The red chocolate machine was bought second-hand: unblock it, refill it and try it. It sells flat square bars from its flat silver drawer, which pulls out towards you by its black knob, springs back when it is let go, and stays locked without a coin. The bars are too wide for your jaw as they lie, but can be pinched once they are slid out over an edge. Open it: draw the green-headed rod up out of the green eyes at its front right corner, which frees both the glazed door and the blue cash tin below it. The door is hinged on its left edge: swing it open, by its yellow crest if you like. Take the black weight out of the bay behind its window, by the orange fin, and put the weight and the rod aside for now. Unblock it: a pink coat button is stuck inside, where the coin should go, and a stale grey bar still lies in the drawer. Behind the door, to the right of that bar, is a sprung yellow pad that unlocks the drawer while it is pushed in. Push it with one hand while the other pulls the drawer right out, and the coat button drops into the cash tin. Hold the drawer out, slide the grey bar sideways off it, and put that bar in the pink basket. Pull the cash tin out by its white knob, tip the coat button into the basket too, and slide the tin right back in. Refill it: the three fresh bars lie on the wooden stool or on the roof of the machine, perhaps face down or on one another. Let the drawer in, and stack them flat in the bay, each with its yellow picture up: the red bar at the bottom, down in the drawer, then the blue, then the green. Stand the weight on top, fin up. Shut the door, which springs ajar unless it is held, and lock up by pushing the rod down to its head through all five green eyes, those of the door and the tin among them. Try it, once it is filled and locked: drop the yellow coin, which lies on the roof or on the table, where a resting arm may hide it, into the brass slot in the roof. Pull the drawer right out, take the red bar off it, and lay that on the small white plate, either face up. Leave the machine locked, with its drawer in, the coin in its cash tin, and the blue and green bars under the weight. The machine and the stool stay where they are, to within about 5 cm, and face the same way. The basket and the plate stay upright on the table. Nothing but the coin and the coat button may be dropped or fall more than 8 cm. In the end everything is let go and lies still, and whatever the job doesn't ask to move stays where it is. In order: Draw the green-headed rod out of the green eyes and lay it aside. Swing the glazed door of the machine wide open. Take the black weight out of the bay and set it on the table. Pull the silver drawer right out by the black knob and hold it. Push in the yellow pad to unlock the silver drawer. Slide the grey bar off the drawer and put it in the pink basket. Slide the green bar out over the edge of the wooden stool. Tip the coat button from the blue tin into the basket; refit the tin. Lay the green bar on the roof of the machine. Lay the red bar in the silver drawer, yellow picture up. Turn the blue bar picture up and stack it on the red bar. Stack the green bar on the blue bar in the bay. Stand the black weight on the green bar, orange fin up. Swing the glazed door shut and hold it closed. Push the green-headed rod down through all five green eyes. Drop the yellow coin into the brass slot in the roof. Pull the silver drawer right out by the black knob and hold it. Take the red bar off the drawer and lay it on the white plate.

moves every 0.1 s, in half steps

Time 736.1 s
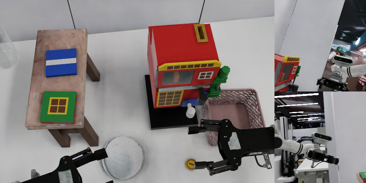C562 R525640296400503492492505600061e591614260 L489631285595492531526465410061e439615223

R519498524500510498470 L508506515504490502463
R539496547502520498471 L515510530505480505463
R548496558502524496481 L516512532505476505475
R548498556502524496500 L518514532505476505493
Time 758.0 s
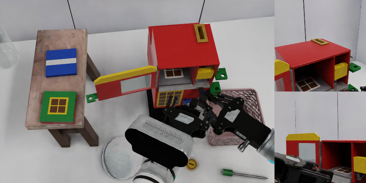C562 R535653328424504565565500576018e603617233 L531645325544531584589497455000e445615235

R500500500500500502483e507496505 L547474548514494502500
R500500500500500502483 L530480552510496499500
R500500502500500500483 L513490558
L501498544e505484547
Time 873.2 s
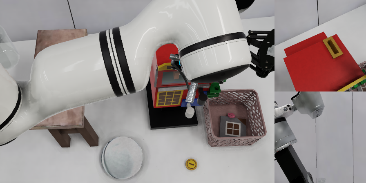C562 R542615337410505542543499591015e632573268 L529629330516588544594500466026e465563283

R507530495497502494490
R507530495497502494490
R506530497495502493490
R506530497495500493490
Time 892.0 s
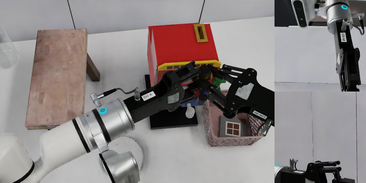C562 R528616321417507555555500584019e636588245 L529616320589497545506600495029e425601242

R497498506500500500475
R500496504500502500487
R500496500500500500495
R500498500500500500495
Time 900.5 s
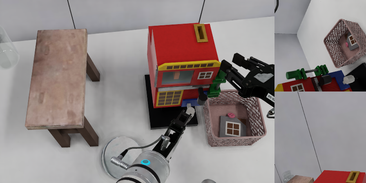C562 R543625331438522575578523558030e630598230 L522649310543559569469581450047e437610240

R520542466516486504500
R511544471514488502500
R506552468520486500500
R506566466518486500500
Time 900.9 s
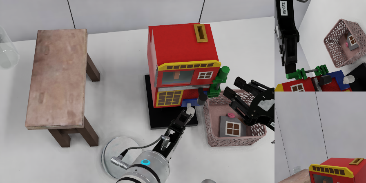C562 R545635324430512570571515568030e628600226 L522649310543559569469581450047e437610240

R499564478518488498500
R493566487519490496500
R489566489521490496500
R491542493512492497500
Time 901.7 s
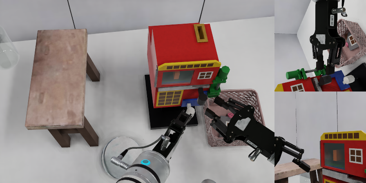C562 R539653324424504565565500576030e615611235 L522649310543559569469581450047e437610240

R475502523
R475502523
R479500522
R490500515500500500469
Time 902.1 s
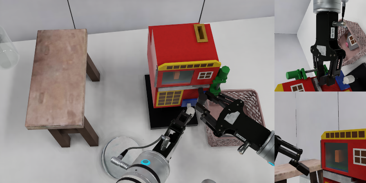C562 R534653328424504565565500576024e612613239 L522649310543559569469581450047e437610240

R499498508500500500469
R502500502500500500482e495504493
R502502502500500500483e495504493
R500500500500502500483
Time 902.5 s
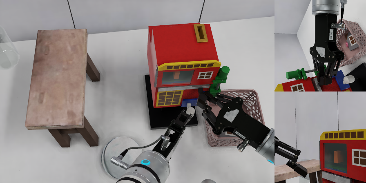C562 R534653328424504565565500576018e611613239 L522649310543559569469581450047e437610240

R500500500500502500483
R501500492
R502500486
R502500482
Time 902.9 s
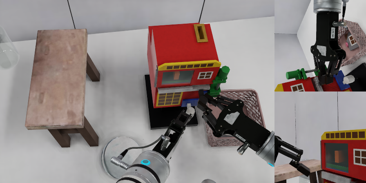C562 R534653327424504565565500576018e612613237 L522649310543559569469581450047e437610240

R502500484
R501500488
R501500488
R502500486
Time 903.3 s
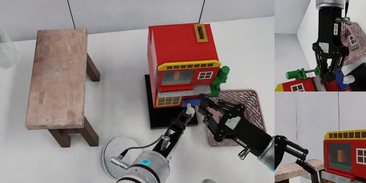C562 R534653324424504565565500576018e612613235 L522649310543559569469581450047e437610240

R502500486
R501500492
hold
hold
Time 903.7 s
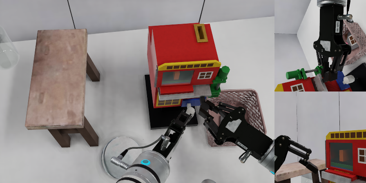C562 R535653323424504565565500576018e612613234 L522649310543559569469581450047e437610240

hold
hold
hold
hold
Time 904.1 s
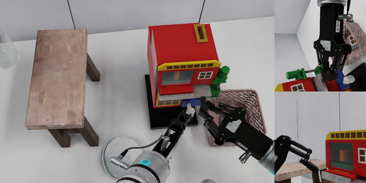C562 R535653323424504565565500576018e612613233 L522649310543559569469581450047e437610240

hold
R502500480 L506504503
R502500462 L513506506
R504500444 L519506508
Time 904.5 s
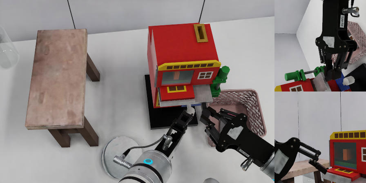C562 R535653318424504565565500576018e613612229 L524650311542559568469581449047e438611241

R505500436 L521504509
R504500446 L519504508
R503500458 L519504510
R503500478 L524504521e514492532
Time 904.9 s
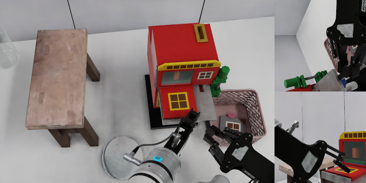C562 R536653308425504566566500576018e614611222 L527651313542559568469580449047e442612243

R501500492 L527504531e519488543
L528506533
L526508533
L516512518
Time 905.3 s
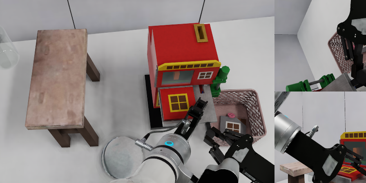C562 R536653308424504565566500576018e614611221 L532653319542559569469581450047e446610249

L507516505
L492512499e485490508
L480504498e475484511
L472498501
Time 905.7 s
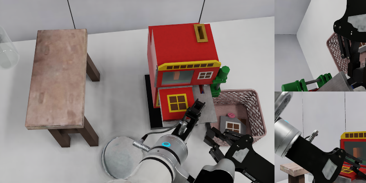C562 R536653308424504565565500576018e614611221 L530655319543559569469581450047e443609250

L470500499
L468502498
L466504498
L476500499
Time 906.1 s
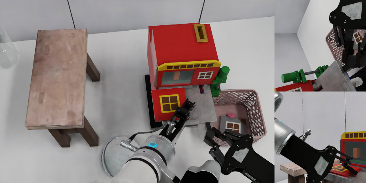C562 R536653308424504565565500576018e614611221 L525654319543558569469581450048e438607248

L488496499
L486492498509500493500
L480490502522500486500
L472498497526500485500
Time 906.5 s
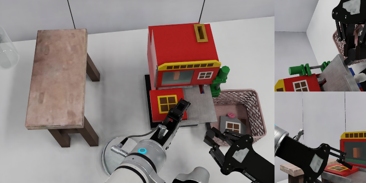C562 R536653308424504565565500576018e614611221 L523652319547548574475588459048e435609238

L472498497528500485500
L468500494528500485500
L464502494526500483500
L469506490522500484500
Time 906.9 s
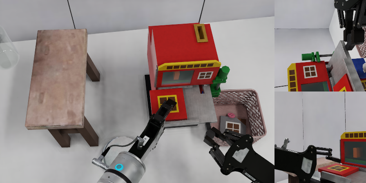C562 R536653308424504565565500576018e614611221 L516651319551526582485596478048e443616211

L475512487518500488500
L485502490516500486500
L493494495508498487500e529500493
L494492499507500491500e498502504
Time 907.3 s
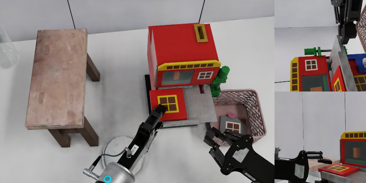C562 R536653308424504565565500576018e614611221 L513652318552516584492599487048e463618200

L490500499507500493500
L486500500507498493500
L492494499511500491500
L488498499509500493500
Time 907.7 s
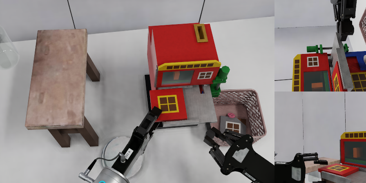C562 R536653308424504565565500576018e614611221 L510653317553508585496600493048e463618202

L490494501507500493500
L496494502504500496500
hold
hold
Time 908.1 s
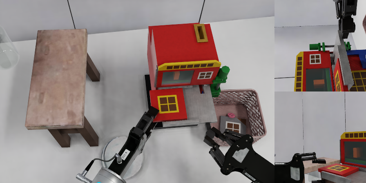C562 R536653308424504565565500576018e614611221 L509652317553505585498600496048e463619203

hold
L507492507504500496476
L513486514509502495476
L511490509505502495461
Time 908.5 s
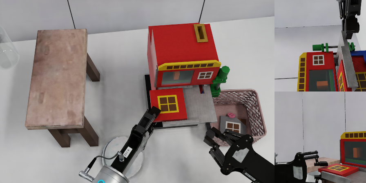C562 R536653308424504565565500576018e614611221 L510651319553501585500600499021e462619205

L504494504502500498473
L500500500500500500486
L500500500500500500493
L500500500500500500493
L500500500500500500493
L490488497
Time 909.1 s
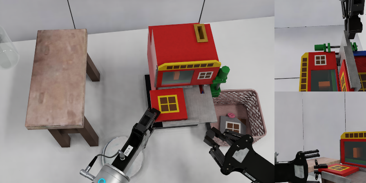C562 R536653308424504565565500576018e614611221 L511650319553500585500600500008e461619205

L480476496
L458480483e446488478
L441490473e435482474
L450500478
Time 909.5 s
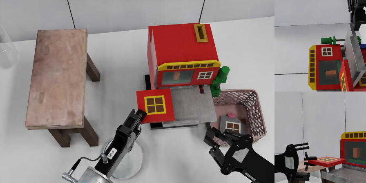C562 R536653308424504565565500576018e614611221 L502646316553500585500600499008e453617201

L454506479490494497493
L448510476483490494493
R497500530 L458528481477484493493
R495500560 L479538490473482491493
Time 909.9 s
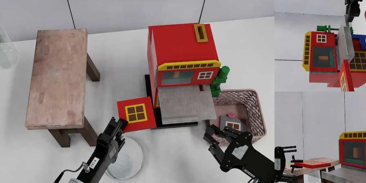C562 R536653309424504565565500576018e614611222 L494649313547508588505599489008e450614195

R496500554 L495524493481488492493e498492482
R496500554 L491524495481486494493e496492485
R494500566 L489534495473484491493
R496500556 L491528495481488492493
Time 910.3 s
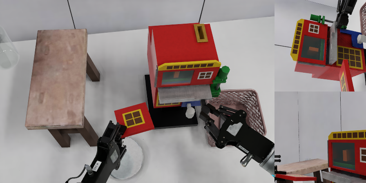C562 R535653322424504565565500576018e613613233 L493655312539520590514595473008e451612191

R495500540 L489532493479486493493
R498500534 L489540493471480489493
R499500522500500500514 L491544493469478486493
R499500510500500500513 L489548493469480488493
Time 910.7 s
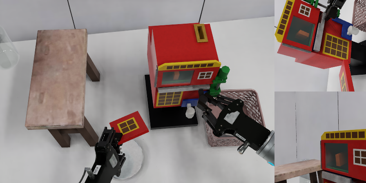C562 R534653327424504565565500576023e612613238 L491663310529536589526586457008e454612190

R500500504500500500510 L491548493467480488493
L491546493467478486493
L493544493469480486493
L493544493469480486493
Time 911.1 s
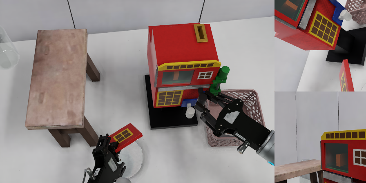C562 R534653327424504565565500576029e612613238 L489674308520554582541571443008e457614192

R522500482 L493542493471480489493
R545498461 L493538495471480489493
R540500466 L496524498481488492493e489510527
R539494474e518490468 L500506502495496495493e476504517
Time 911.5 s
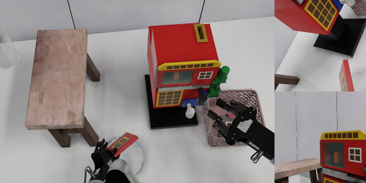C562 R541653322424504565565500576029e615611233 L488680307516566574553557438008e458616196

R541484479e520486470
R544488481
R525492489
R521490494 Le481500508
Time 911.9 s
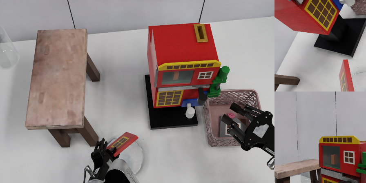C562 R547650319424504564564500576029e619609229 L488680307516565574553557438008e456616197

R523488497 Le477500509
R524490499
R520490498
R516490498
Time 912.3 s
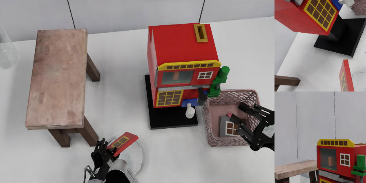C562 R551649318424504564564500577029e621607229 L488680307516565574552558437008e454616198

R514492500
R512492499 Le475498511
R512492499 Le472498513
R514492500
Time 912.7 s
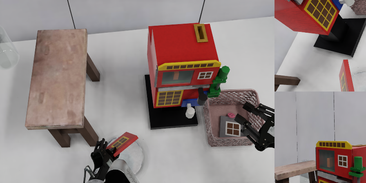C562 R553647318424504564564500577029e622606228 L488680307516565574552558437008e451616199

R510494499
R506496501
hold
hold
